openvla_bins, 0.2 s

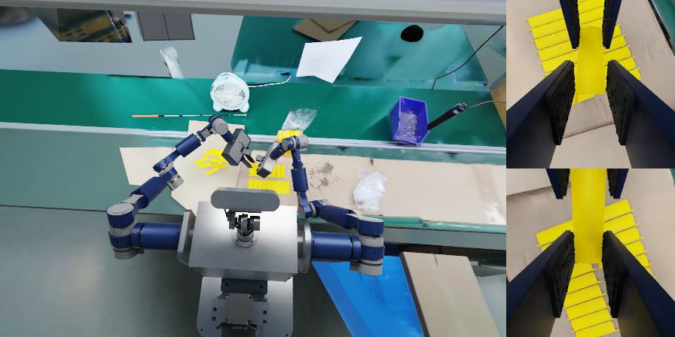R 34 0 1311, -32 31 90, 40 -81 42, 20. L -13 -24 1308, 48 57 66, -39 82 -42, 24. Camera 1278, 1 -46 -89

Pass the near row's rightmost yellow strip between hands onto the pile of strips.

128 128 128 128 128 128 47 128 128 128 128 128 128 46
